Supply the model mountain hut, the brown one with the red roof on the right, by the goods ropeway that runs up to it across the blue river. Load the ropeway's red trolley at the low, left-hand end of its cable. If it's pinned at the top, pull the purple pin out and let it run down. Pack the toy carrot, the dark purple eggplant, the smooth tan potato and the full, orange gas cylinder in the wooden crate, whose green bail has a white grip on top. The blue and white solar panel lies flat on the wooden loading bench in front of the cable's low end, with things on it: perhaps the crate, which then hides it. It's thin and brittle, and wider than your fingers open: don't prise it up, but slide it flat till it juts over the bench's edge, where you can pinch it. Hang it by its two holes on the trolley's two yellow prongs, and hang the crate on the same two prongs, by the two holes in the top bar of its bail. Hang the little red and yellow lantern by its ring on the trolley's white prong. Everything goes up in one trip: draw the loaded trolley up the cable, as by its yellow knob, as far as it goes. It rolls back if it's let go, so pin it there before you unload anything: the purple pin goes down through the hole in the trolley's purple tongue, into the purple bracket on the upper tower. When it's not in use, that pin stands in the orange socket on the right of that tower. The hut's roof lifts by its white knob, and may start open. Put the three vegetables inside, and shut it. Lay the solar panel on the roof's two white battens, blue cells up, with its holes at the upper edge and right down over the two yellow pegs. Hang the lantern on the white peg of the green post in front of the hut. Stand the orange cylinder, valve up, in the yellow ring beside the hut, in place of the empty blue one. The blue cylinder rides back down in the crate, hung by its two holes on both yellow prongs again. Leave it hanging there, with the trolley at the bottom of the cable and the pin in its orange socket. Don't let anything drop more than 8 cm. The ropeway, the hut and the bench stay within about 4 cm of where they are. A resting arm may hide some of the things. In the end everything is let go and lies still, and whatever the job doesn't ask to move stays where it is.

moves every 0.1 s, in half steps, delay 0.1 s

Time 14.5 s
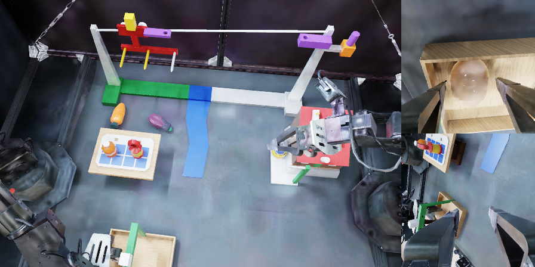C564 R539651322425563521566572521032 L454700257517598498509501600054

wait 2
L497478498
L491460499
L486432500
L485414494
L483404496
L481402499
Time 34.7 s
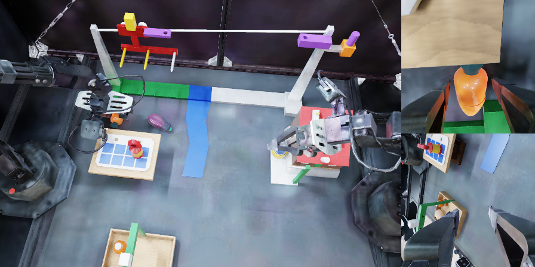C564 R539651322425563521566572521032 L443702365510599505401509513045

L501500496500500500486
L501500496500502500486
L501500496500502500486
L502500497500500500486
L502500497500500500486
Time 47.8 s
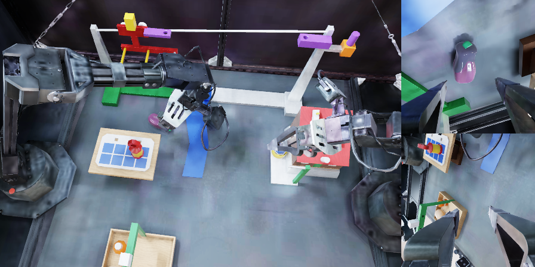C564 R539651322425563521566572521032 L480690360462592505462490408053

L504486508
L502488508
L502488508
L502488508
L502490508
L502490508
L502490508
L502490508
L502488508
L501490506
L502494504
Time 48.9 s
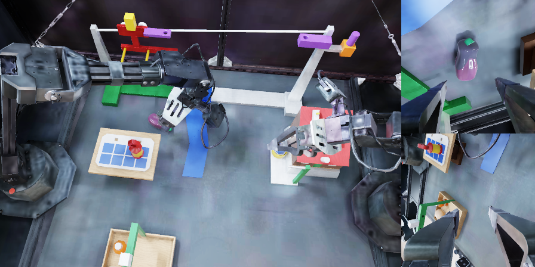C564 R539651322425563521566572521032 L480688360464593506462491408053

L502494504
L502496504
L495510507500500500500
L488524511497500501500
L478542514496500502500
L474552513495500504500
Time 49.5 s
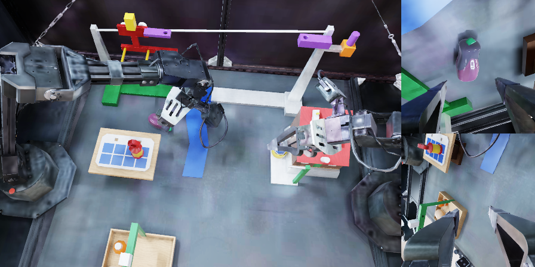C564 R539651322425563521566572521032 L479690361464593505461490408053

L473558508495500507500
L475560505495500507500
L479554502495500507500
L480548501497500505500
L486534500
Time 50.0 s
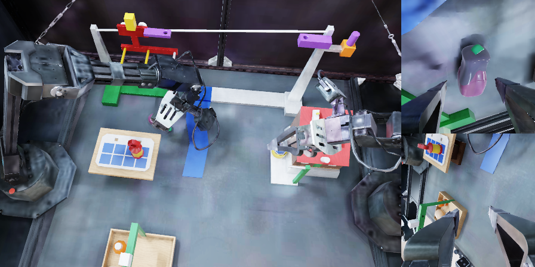C564 R539651322425563521566572521032 L475699363462593503462487408053

L491520499
L494514501
L494512501
L497508501
L497508501
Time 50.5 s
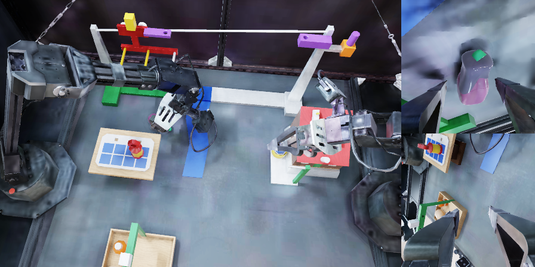C564 R539651322425563521566572521032 L473702363462592502462487408053

L497508501501500503493
L497506501501500503493
L497506501499500502486
L498508499499500502486
L498508499499500502486
L497506501499500502486
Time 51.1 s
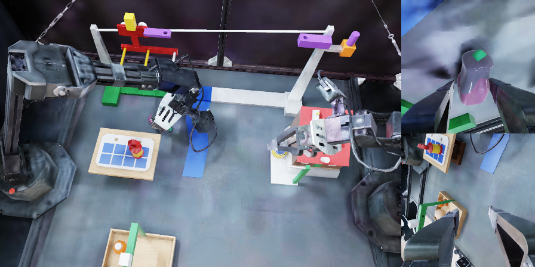C564 R539651322425563521566572521032 L473702363461592503462487408035

L497506501499500502486
L497506501499500502486
L497506501499500502486
L497506501499500502493
L498506499499500502493
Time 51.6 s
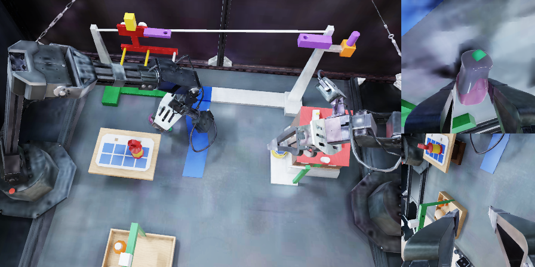C564 R539651322425563521566572521032 L473702363461592503462487408030

L498506499499500502493
L497506501
L497506501
L497506501
L497506501
L498506499
L498506499
L498506499
L498506499
L506490499
L512474496
L533454494
L555440487
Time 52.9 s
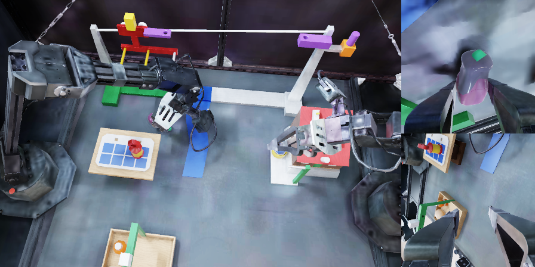C564 R539651322425563521566572521032 L474700363460592502463485408030

L581448464504500498490
L601462441504498498490
L593472401507494497490
L574476371507490497490
L544480353507490497490
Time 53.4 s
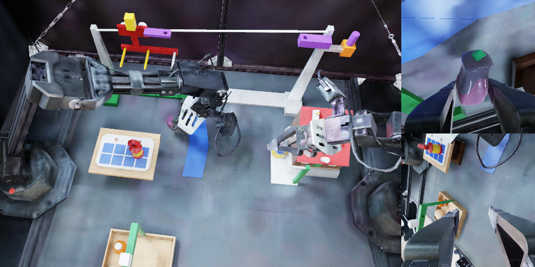C564 R539651322425563521566572521032 L489693353459591502467488406030

L522482345507490497490
L506482344507488497490
L494480343507488497490
L493474342508488496490
L492472343506488495490
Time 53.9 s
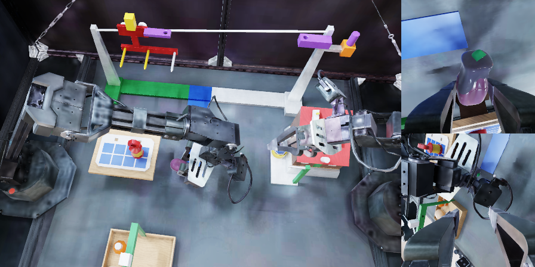C564 R539651322425563521566572521032 L492692321458590504477494403030

L486474342506488495490
L482474344506488495490
L467474348506490495490
L456474353505492493490
L448478374502494494490
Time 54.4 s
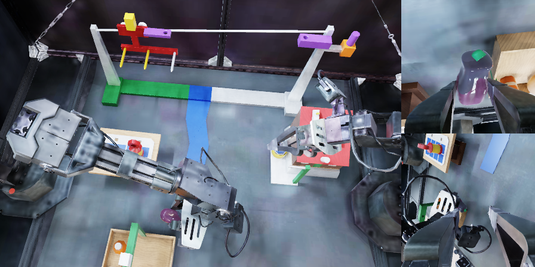C564 R539651322425563521566572521032 L487691292456590506486500401030

L440484397502494494490
L449502430501496496490
L459516454
L469530474
L479536485
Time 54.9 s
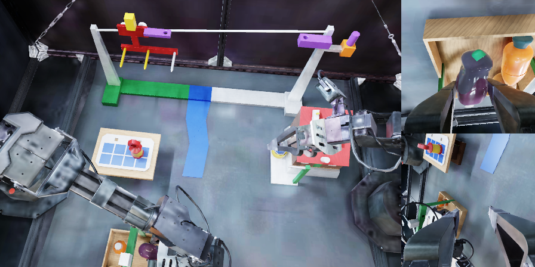C564 R539651322425563521566572521032 L476692273457590507490503401030

L484532491
L486530493
L490518493
L494506491
L496500492501502498518
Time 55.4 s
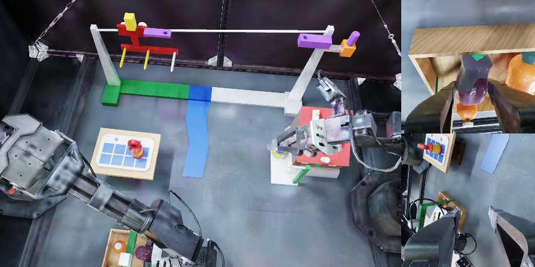C564 R539651322425563521566572521032 L473700272459591506491502400030

L496498492501502498518
L495498494500500500512
L496498492
L497496493
L497496493
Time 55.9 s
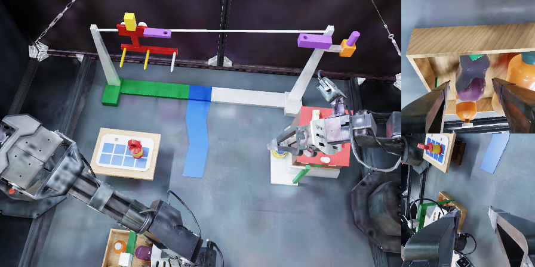C564 R539651322425563521566572521032 L472700272458591506491502400046

L497498493
L497498493
L497498493
L497496493
L497496493
L497498493
L497498493
L497498493
L497498493
L497496493
L497496493
L497498493
L497498493
L497498493
L497498493
L497496493
L496496495
L498498496
L501498496
L499498497
L499496497
L499498497
L499498497
L499496497
L499496497
L499498497
L508482496
L513466495
L527442492
L537424492
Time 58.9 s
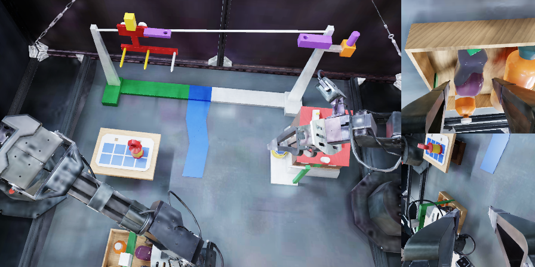C564 R539651322425563521566572521032 L472698271457590507490503401046

L541414494
L544410499
L537416528507486490500
L530426555515472486500
L520434587529452479500
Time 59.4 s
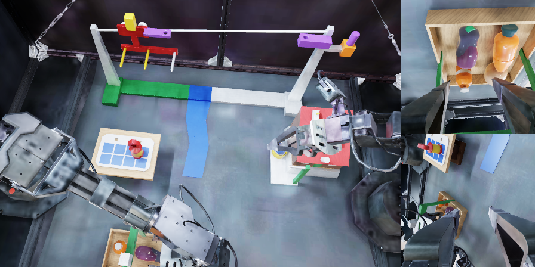C564 R539651322425563521566572521032 L478684271457590508491504400046

L511442610540436474500
L502452616548430470500
L500458612552428468500
L500462605551428465506
L498462601552430463506
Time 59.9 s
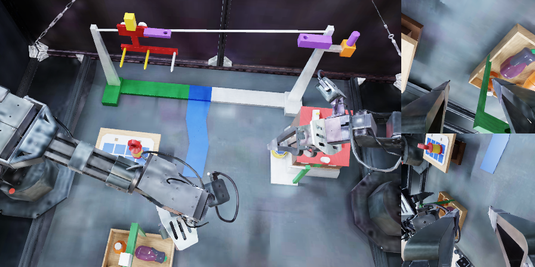C564 R539651322425563521566572521032 L479674293468592521544534417047

L495460599550430459505
L491460598550432456500
L481452591549434451500
L471446587546438447500
L453434565539452444500
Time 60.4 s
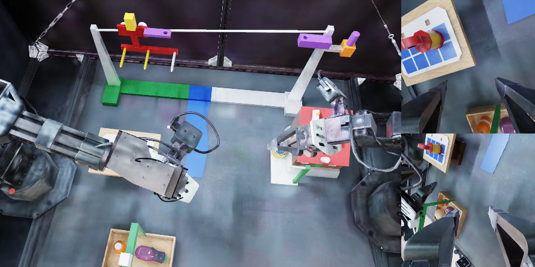C564 R539651322425563521566572521032 L475667309478589540585538464053

L438426544533466442500
L443444526520484453500
L455468520511496464500
L476498525506500480500
L489516526504500491500
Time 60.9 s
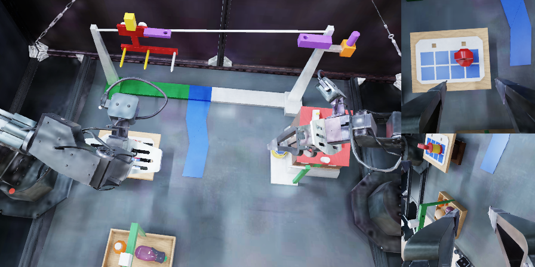C564 R539651322425563521566572521032 L462656318499584554600505493053

L499516519
L503508514
L503502509
L504500508
L504500508
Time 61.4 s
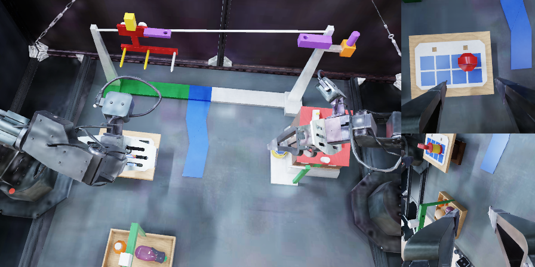C564 R539651322425563521566572521032 L461658320502584554600503492053

L501500506
L501500506
L501500506
L502500504
L501500506
L501500506
L501500506
L501500506
L501500506
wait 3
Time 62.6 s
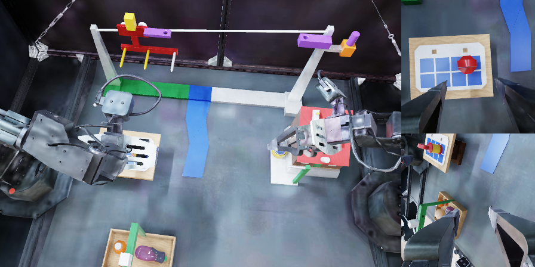C564 R539651322425563521566572521032 L461658321502583555600502493053

hold
L500514507502500501495
L498526513502500501495
L501536520500500500493
L501542523
L504544522
L505542525
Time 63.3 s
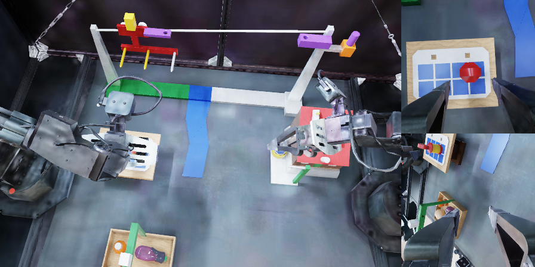C564 R539651322425563521566572521032 L461664325502583556600503493045

L505536521
L505530518
L503520509
L502510504
L501504498
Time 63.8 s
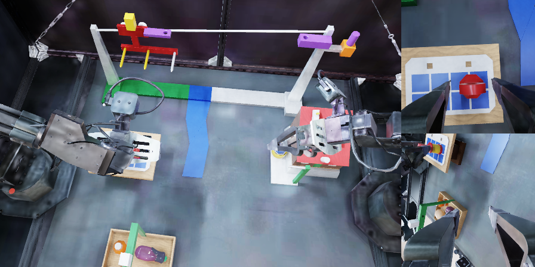C564 R539651322425563521566572521032 L461670329502583556600502493045

hold
hold
L503502499500500500494
L503502499500500500494
L503500499500500500488
L503500499500500500488
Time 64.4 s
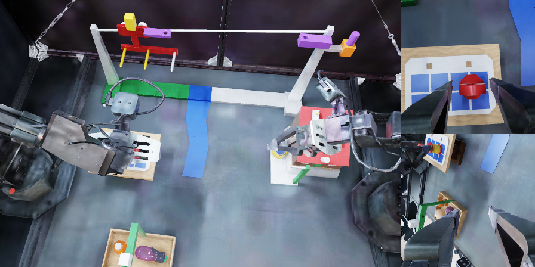C564 R539651322425563521566572521032 L461671329501583556600503494038

L503500499500500500488
L503500499500500500488
L501500498500500500488
L501500498500500500488
L501500498500500500494
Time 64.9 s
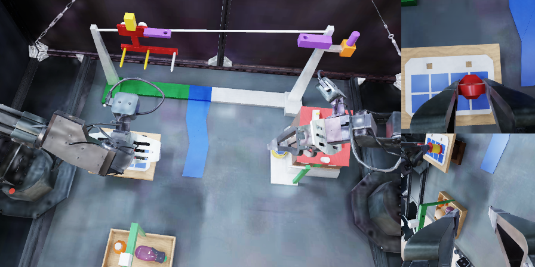C564 R539651322425563521566572521032 L461671329501583556600503494024

L501500498500500500494
L501500498500500500494
L501500498500500500504
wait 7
L501482498
L500468500
L504440501
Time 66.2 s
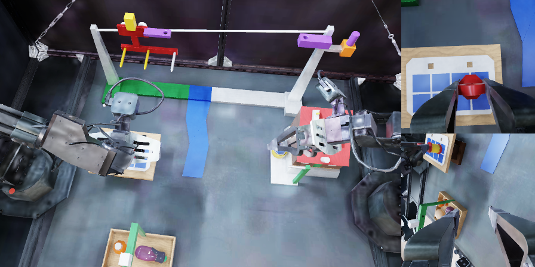C564 R539651322425563521566572521032 L461670329500583556600504494024

L506422502
L520424524497498493500
L530438548497496493500
L548464585496494495500
L561484608
